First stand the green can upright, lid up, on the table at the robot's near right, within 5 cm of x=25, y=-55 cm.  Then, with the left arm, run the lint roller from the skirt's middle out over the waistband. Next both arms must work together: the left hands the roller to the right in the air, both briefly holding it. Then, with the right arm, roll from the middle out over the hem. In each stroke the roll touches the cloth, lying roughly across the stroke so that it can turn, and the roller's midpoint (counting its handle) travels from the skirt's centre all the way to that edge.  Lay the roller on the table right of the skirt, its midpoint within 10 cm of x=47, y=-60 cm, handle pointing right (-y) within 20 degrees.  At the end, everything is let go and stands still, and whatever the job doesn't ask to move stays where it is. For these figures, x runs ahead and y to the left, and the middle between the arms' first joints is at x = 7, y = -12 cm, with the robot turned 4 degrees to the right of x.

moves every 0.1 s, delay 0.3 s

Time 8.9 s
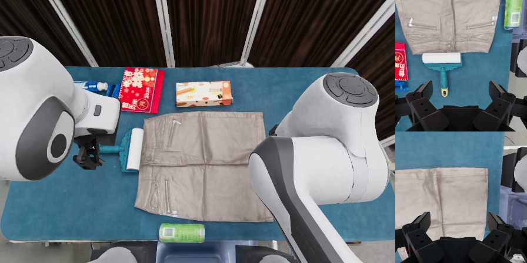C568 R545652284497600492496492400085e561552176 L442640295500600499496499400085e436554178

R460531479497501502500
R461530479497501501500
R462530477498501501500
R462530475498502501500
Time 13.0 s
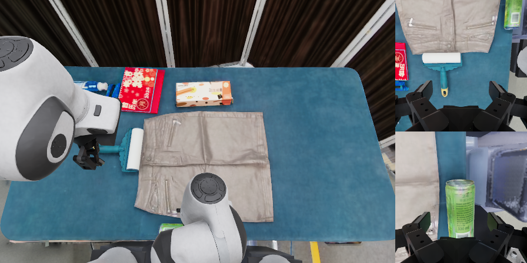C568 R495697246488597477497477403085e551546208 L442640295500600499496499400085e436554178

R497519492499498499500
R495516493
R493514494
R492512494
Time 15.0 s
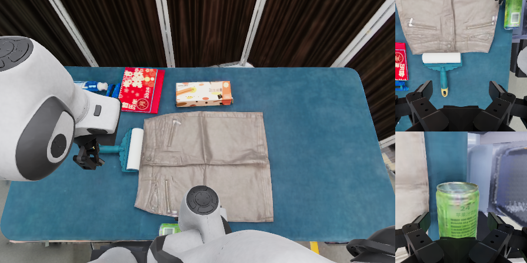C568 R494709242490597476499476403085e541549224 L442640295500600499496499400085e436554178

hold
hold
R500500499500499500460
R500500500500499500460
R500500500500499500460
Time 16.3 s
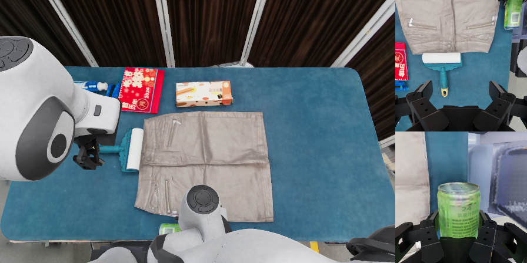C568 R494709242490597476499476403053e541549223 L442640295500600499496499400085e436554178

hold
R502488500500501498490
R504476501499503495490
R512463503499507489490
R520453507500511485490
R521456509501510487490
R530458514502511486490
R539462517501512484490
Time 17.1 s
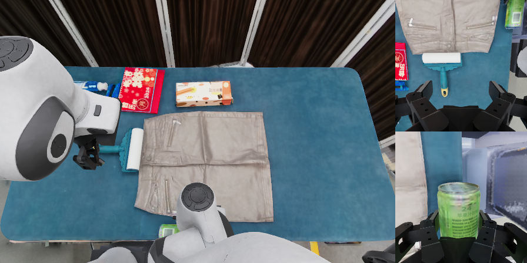C568 R495705241496596473493473404053e544548218 L442640295500600499496499400085e436554178

R538470515500511485490
R542473518500511484490
R544475519499512484490
R540477518499511485490
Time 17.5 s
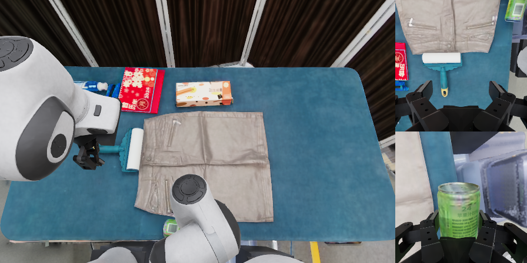C568 R503695244508596472479475406053e551546206 L442640295500600499496499400085e436554178

R542479520498511485490
R545480521497511485490
R543482520497511485490
R545483521496512485490 L498504501
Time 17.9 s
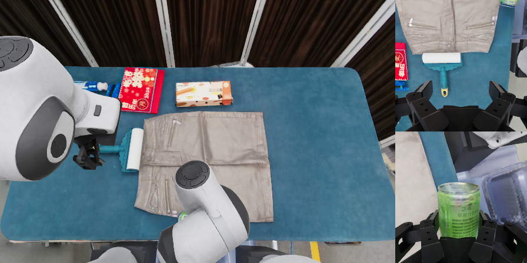C568 R514690249519593469466476409053e553546203 L442640295500600499496499400085e436554178

R546483521495512485490 L497508503500500498500
R545485520494511485490 L496510504
R546486520493511485490 L493518507500500496500
R546488520492512485490 L491525509500500494500
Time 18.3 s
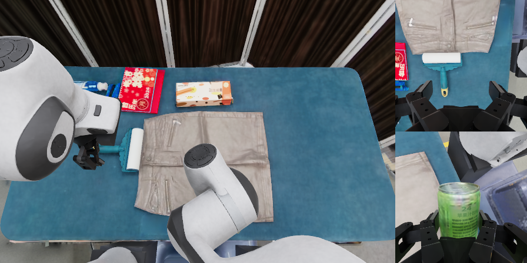C568 R525687254527590464455479413053e553546205 L442640296500600499496499400085e436553179

R545488519492512485490 L490529510500500493500
R546489518492512485490 L490532511499500493500
R547489517491512485490 L490532511499501492500
R546489516491511486490 L491531511499501493500
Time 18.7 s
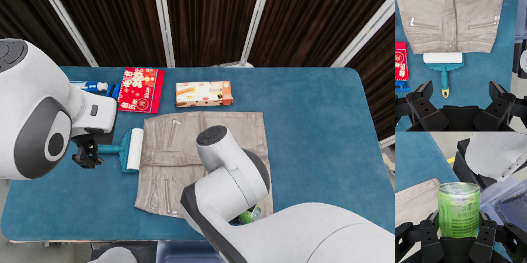C568 R540685260535582455443481420053e553546213 L439644298504600499497499400085e435552182

R548489515490512486490 L490532512499501492500
R549489514489512486490 L489532512500500492500
R547490512490512486490 L490531512500500493500
R548490510489512486490 L489532512500500493500
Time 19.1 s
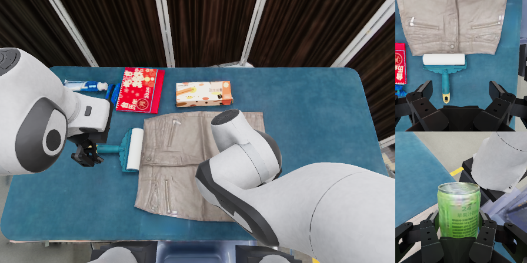C568 R553683264540574446433483428053e555547223 L436652300510599499496499400085e434550188

R549490508488512486490 L490533512500500493500
R545490506489511487490 L491531511500500493500
R547490504488511486490 L490532512499500493500
R549489502487512486490 L490533512499501492500
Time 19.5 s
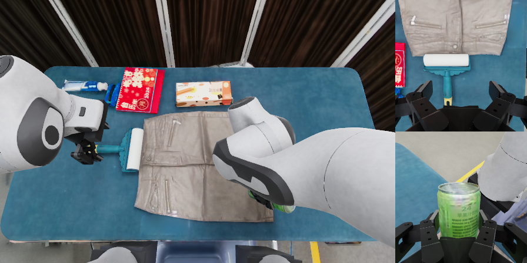C568 R564682267541565436424485436053e558549232 L433658303516599499497500400085e433548195

R544489500488511487490 L491530512500501493500
R545491497487512487490 L490531515500501493500
R547492494486512487490 L490532517500501493500
R541492494487510488490 L491528516500501494500
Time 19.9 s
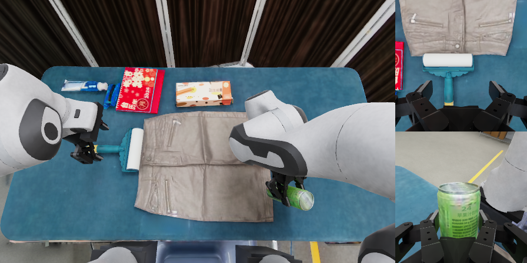C568 R578681268540552425416489447053e562553243 L430667305523597499497499400085e431546204

R542495491486511488490 L489531517499500494500
R543497488484512488490 L488534518499500494500
R535497489486510489490 L489529516500501495500
R536501487484511489490 L488534516500501494500
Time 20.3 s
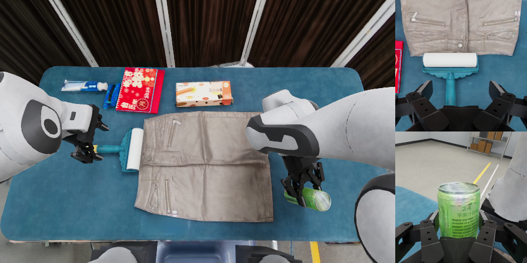C568 R590681265536539415410492458053e567558252 L428674308530595499498500400085e430546214

R534503486484512489490 L488536516500501494500
R528500489486510491490 L490530514500501495500
R523502491487508492490 L489532513499501496500
R517501494489507493490 L491530513499501497500
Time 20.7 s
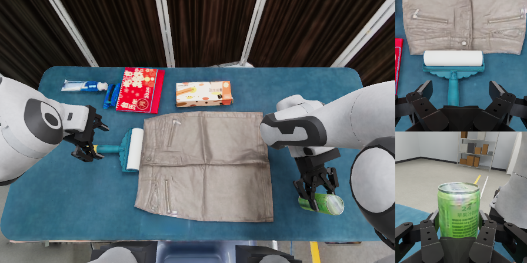C568 R599683262530527409406495467053e572564260 L426681311536593499498500400085e430546224

R513499496490506494490 L492528512500501497500
R511497497491505494490 L493525510500501497500
R508497498493503496490 L494522508
R506498499495502497490 L494519506
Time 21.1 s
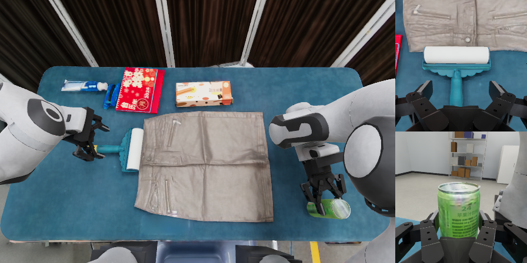C568 R604687259524517404403497475053e576571267 L424688313540592499498500400085e431548234

R504498499496502497490 L495516505
R504499499497502498490 L495515505
R504502499498501498490 L495515505
R503505499 L495515505
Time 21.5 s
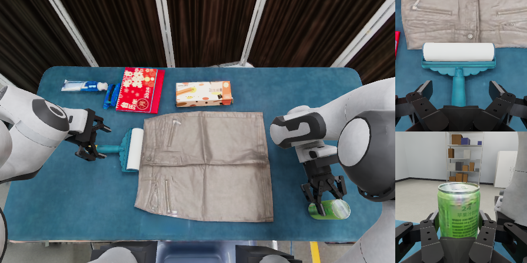C568 R605689259523512403403499477053e577575270 L423693314542591499497500400085e432550241

R503505499 L495513504
R503505498 L495511504
R503505498 L496508504
R503505498 L496507504
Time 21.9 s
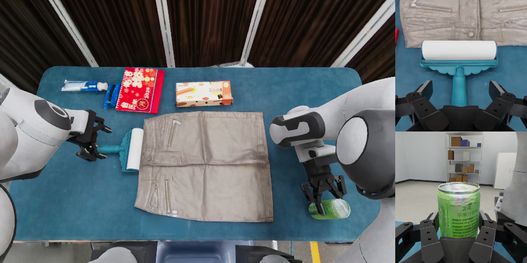C568 R605689259523511403403499477053e577575271 L423695314542591498497499400085e432551244

R503505498 L497506504
R503505498 L497506504
R503505498 L497506503
R503505498 L498504502
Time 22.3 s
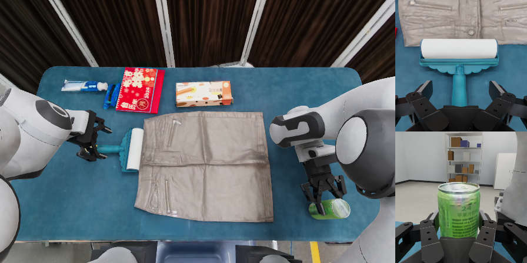C568 R605689259523511403403499477053e577576271 L422696314542591498497500400085e432551245

R503505498 L499502501
R503505498
R503505498
R503505498
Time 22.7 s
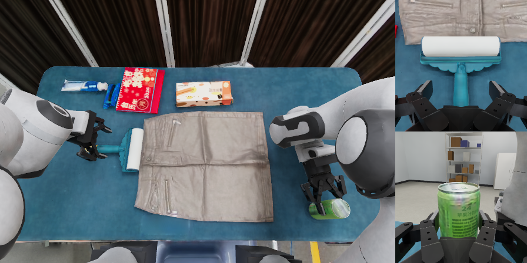C568 R605689259523511403403499477053e577576271 L421697315542591499497500400085e432552246

R503505498
R503505498
R503504499499501499531 L501514499
R503502499499501499531 L501529499500499500500
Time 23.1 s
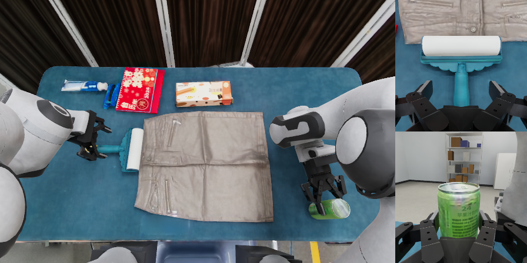C568 R605689259523511403403499477053e577576271 L421697315542591499497500400085e432552247

R503501499499501499531 L501543498
R503500499499501499523 L499540496
R502498502500501499514 L498529498
R502496506500501499505 L497515501
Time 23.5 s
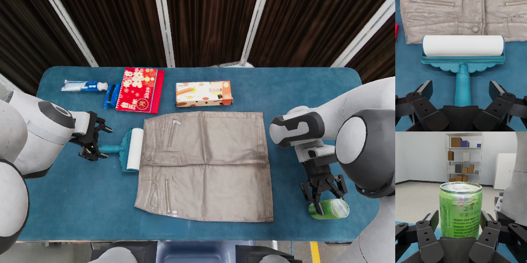C568 R605690259523511403403499477071e577576272 L422702315543590501498502400085e432554250

R499493519 L498504504
R496491528 L498500504
R494490528 L499499503
R492490528
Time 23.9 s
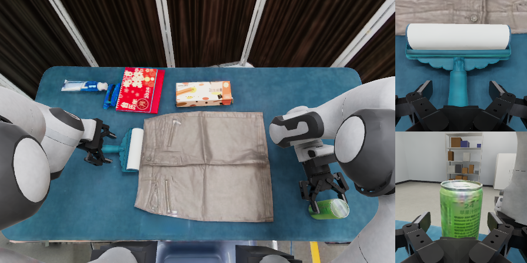C568 R605690260523511403403499477085e577577272 L422709314542591499498500400085e433557257

R492490525
R493490521497502501500
R494490518497502501500
R495491515497502501500
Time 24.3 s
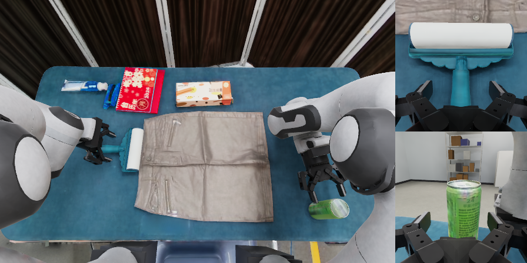C568 R604688268524512404403501476085e576578273 L422709315542591499498500400085e433557257

R495491513497502501500
R495491511497501502500
R495491510498501502500
R495491510498501502500
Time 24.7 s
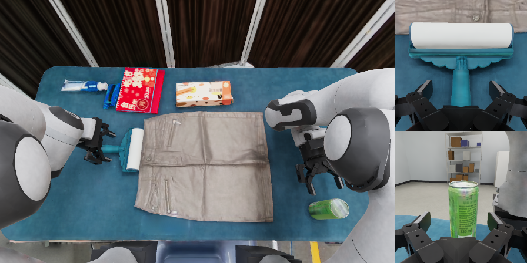C568 R603687273523512403403502477085e575580275 L422709315542591499498500400085e433557257

R496492508498502502500
R496492506497502502500
R497494503497502501500
R497494501497502501500
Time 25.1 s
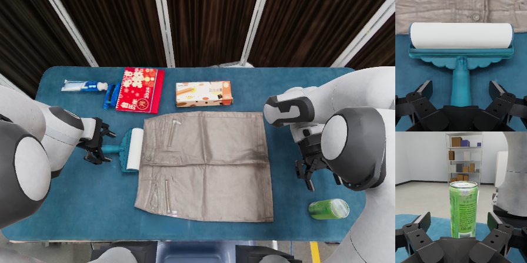C568 R602686276524512404403502476085e574581275 L422709315542591499498500400085e433557257

R497495500498502501500
R497494500498501501500
R498495501
R499496501
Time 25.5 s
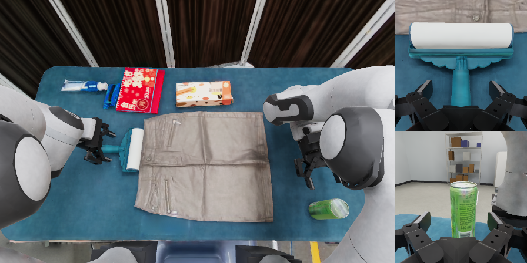C568 R602686277523511403403501477085e574581276 L422709315542591499498500400085e433557257

R499498501
hold
hold
hold
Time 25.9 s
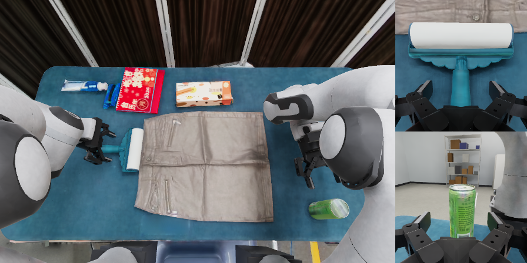C568 R602684277522510403403500478085e574581276 L422709315542591499498500400085e433557257

L500500500500499500460
L500500500500499500460
L500500500500499500460
L500500499500500500460
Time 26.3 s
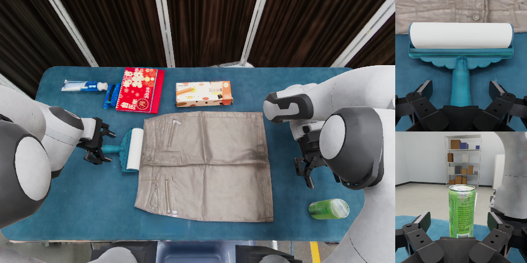C568 R602684277522510403403500478085e574581276 L422709315542591499498500400082e433557257

L500500499500500500460
L500500499500500500460
L500500499500500500460
L500500499500500500464
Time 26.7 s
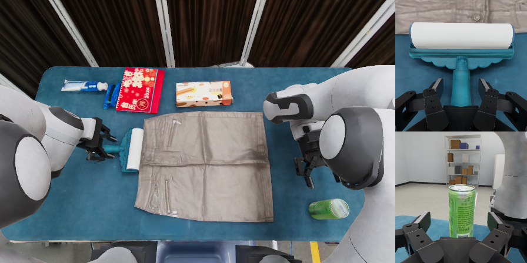C568 R602684277522510403403500478085e574581276 L422709315542591499498500400045e433557257

L500500499500500500472
L500500499500500500472
L500500499500500500472
hold
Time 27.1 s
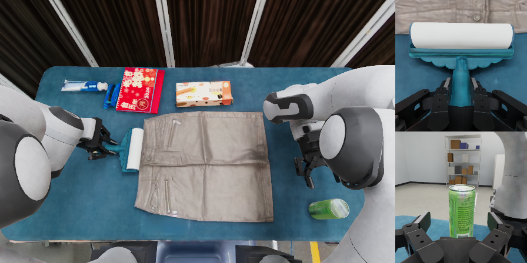C568 R602684277522510403403500478085e574581276 L422709315542591499498500400028e433557256

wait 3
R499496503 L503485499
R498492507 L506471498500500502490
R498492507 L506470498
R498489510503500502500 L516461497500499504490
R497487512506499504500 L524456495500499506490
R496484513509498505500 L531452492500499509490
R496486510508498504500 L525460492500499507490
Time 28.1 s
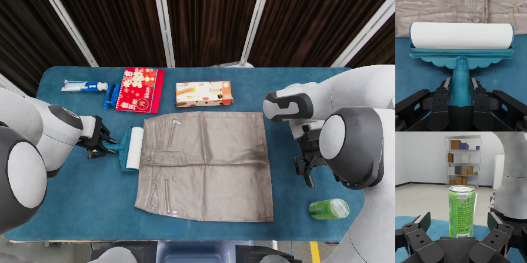C568 R601684278523510403403500477085e574580275 L423705316541591499498500400028e433555252

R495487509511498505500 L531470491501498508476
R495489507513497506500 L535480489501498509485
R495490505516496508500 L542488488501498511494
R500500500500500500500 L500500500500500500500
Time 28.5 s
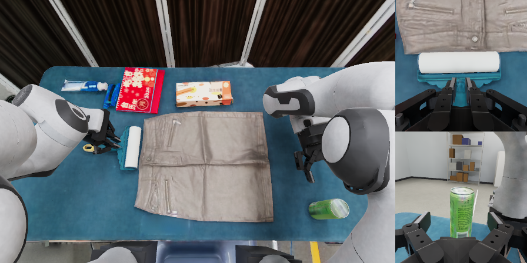C568 R600680282524516404403498475085e573577273 L431694316535594499497500400006e435550242

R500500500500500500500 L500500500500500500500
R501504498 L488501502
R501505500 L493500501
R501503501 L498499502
